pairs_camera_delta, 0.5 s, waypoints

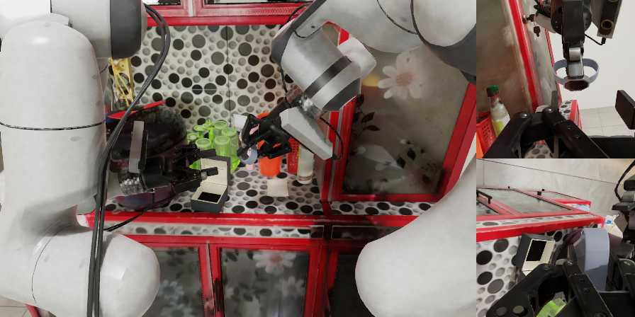R 20 -8 868, -67 60 45, -74 -49 -45, 32. L -58 7 865, 98 -18 -1, 12 67 -73, 61. Camera 714, -3 -85 -53

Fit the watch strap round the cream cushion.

R: position x=-21 y=-22 z=-20 rotation rx=+3.1 ry=-8.5 rz=-0.6 grip=-32 | L: position x=+17 y=-14 z=-3 rotation rx=+0.5 ry=-2.4 rz=-1.1
